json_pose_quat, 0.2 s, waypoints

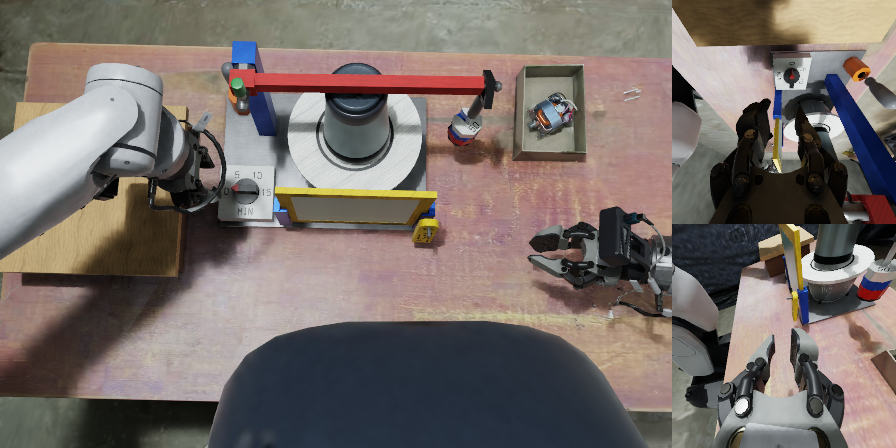R 314 -259 167, 11 96 -26, 96 -17 -22, 21. L 399 214 202, 0 -13 -99, 100 -1 0, 31. Camera 188 23 1067, 17 0 -98, 3 -100 0
{"right": {"position": [0.314, -0.259, 0.167], "rotation": [0.454, -0.650, -0.455, -0.404], "gripper": 0.021}, "left": {"position": [0.399, 0.214, 0.202], "rotation": [0.047, 0.707, 0.704, -0.049], "gripper": 0.031}}

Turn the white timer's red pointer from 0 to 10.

{"right": {"position": [0.314, -0.260, 0.167], "rotation": [0.455, -0.651, -0.454, -0.404], "gripper": 0.022}, "left": {"gripper": 0.030}}
